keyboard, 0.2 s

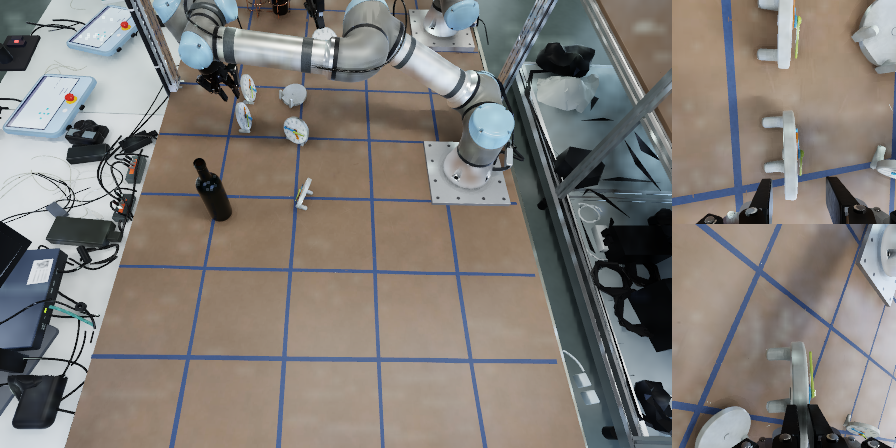R -23 785 1177, 29 74 -61, 36 -68 -64, 10. L -301 877 939, 31 95 -1, 95 -31 -1, 40. Camera 1008, 3 88 48, 100 -4 0

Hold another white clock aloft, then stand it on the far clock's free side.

R> x10 L> x1
